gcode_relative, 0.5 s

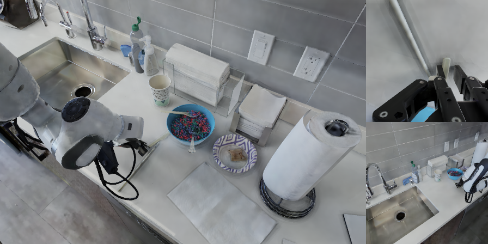R 580 -75 15, 41 -10 -91, 25 97 0, 20. Camera 290 -451 724, 51 36 -78, 58 -81 0

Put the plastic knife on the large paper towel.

G91 G1 X-27.9 Y-3.0 Z25.5 A0.1 B-0.1 C-0.1 S0.0
